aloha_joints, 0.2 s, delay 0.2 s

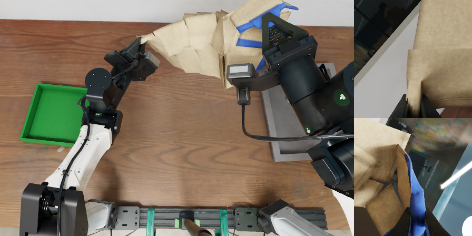R joints 28 68 96 -27 9 -116, 329 -106 544, 95 32 -1, -14 43 89, 11. L joints -9 83 47 39 15 47, 449 142 313, 92 -40 4, -24 -63 -74, 12. Camera 43 51 885, 32 -2 -95, 1 -100 2
[-0.161, 1.450, 0.825, 0.677, 0.269, 0.813, 0.12, 0.487, 1.194, 1.670, -0.478, 0.149, -2.033, 0.12]

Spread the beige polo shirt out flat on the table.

[-0.324, 1.207, 0.697, 0.570, -0.153, 0.930, 0.00, 0.598, 1.228, 1.678, -0.463, 0.555, -2.032, 0.00]
